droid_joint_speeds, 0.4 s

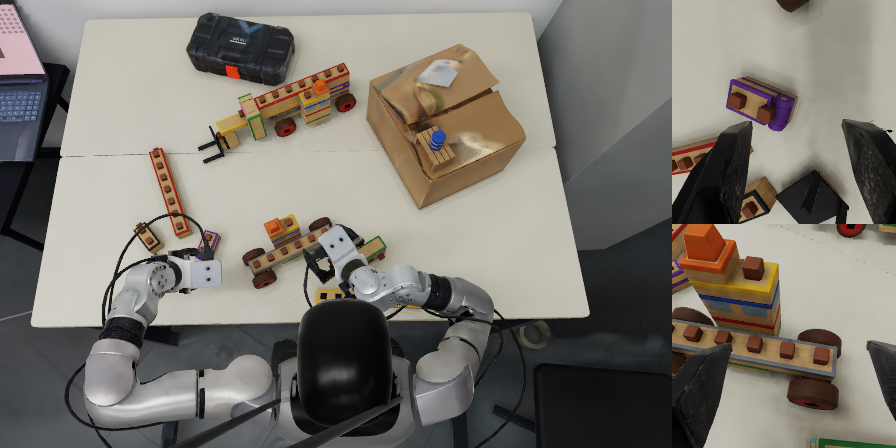R joints -54 -35 45 -36 93 45 -64, 285 34 133, 69 51 -51, 60 -80 0, 78. L joints -76 114 -91 -11 -23 -10 -42, 247 287 95, 34 -23 -91, -94 0 -35, 51. Camera 14 3 1034, 32 0 -95, -2 -100 -1

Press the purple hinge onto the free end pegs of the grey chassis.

[-0.01, 0.02, 0.02, 0.01, 0.01, -0.01, -0.02, 0.04, 0.07, 0.00, -0.16, 0.03, -0.55, 0.14, 0.28, 0.39]
